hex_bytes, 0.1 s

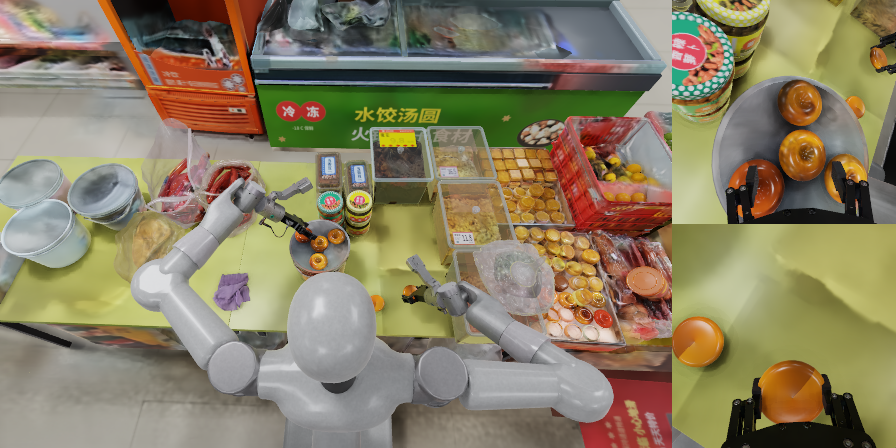R 261 1207 448, -28 87 40, 84 1 55, 52. L -102 1041 614, 63 78 2, 45 -34 -83, 70. Camera 1284, -1 85 52, 100 1 0

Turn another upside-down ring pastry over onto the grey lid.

8427F17DE7FC86C7EFD9281983A80679881A7BB00E
